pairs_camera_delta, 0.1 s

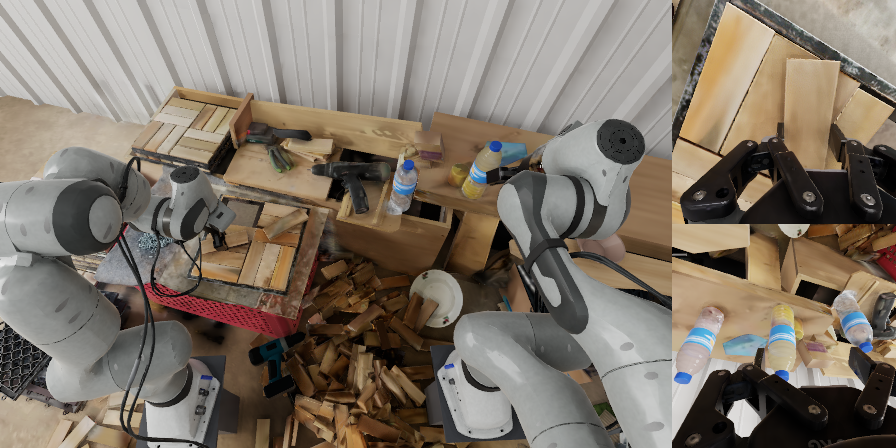R 400 -100 875, 0 5 100, -100 3 0, 87. L -357 54 1215, 2 51 86, -27 -82 50, 48. Camera 1104, -2 -52 -86

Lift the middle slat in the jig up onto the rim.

R: grip=+1 | L: position x=+0 y=+0 z=+0 grip=-40
